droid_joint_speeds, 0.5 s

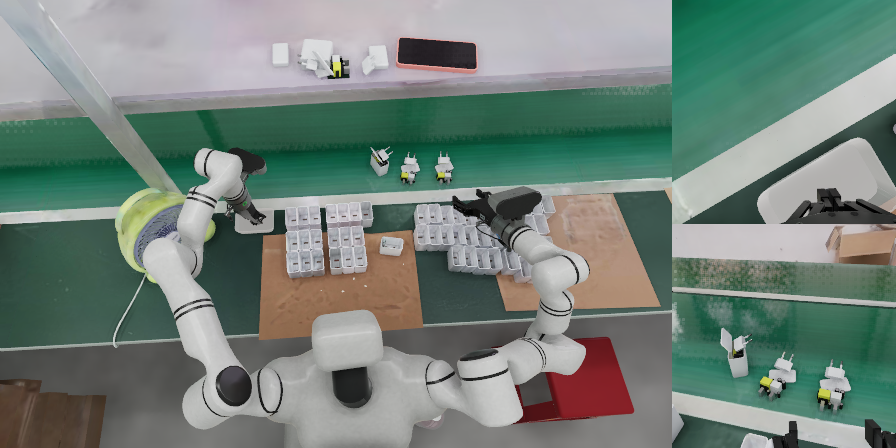R joints 15 83 -50 -118 -114 -93 182, 434 -322 153, 79 22 -57, 26 -97 -2, 62. L joints -76 -74 120 42 98 95 -171, 458 244 23, 8 -4 -100, -47 -88 0, 5. Camera -28 27 1038, 42 -1 -91, -5 -100 -1

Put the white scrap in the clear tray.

[0.00, 0.00, 0.00, 0.00, 0.00, 0.00, 0.00, 0.00, 0.01, 0.00, 0.00, 0.00, 0.00, -0.01, 0.00, 0.71]
